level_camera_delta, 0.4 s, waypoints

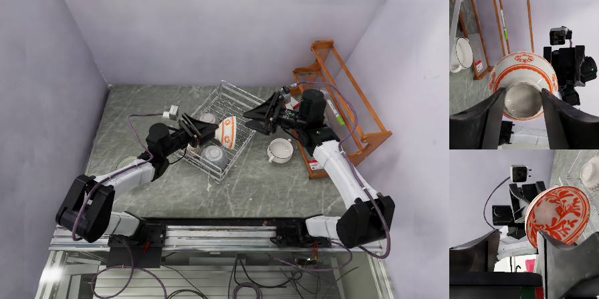R 104 617 490, -88 18 43, 23 97 8, 49. L -8 689 494, 79 -3 62, 6 -99 -12, 46. Camera 957, 4 86 52, 100 -4 0

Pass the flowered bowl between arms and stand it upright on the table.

R471516496500499507492 L499496499501500499454
